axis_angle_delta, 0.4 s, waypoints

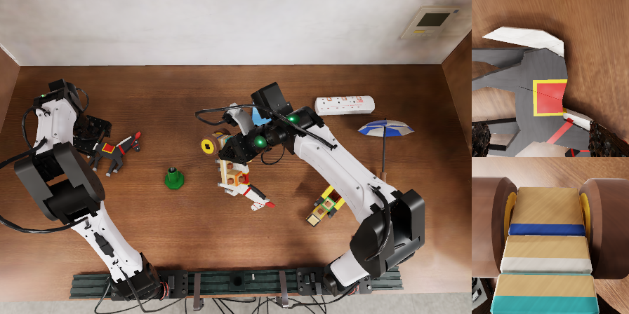R 309 37 196, 1 71 -70, 63 -55 -55, 31. L 403 429 62, 6 1 -100, 94 -33 5, 67. Camera 14 29 860, 39 -2 -92, -2 -100 1

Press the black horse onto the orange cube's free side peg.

right position: 0.0 0.0 0.0; gripper: 0.0
left position: 0.0 -0.2 -0.3; rotation: 0.21 0.73 0.65 0.5; gripper: 6.7
